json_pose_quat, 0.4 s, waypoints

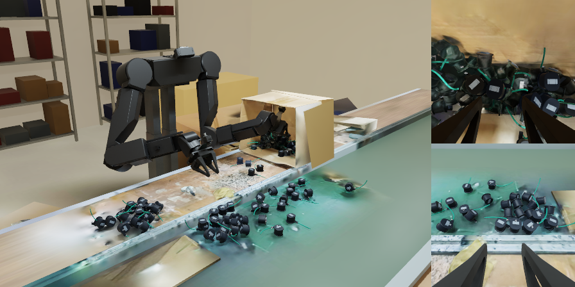R 466 -165 126, 85 0 -53, 0 -100 1, 42. L 327 427 116, -3 77 -63, 100 5 1, 48. Camera 1408 -997 700, -70 63 -34, 67 74 0
{"right": {"position": [0.466, -0.165, 0.126], "rotation": [0.002, 0.876, 0.002, 0.483], "gripper": 0.042}, "left": {"position": [0.327, 0.427, 0.116], "rotation": [0.307, -0.619, -0.657, -0.300], "gripper": 0.048}}

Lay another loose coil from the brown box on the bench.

{"left": {"position": [0.323, 0.434, 0.114], "rotation": [0.318, -0.607, -0.668, -0.289], "gripper": 0.050}}
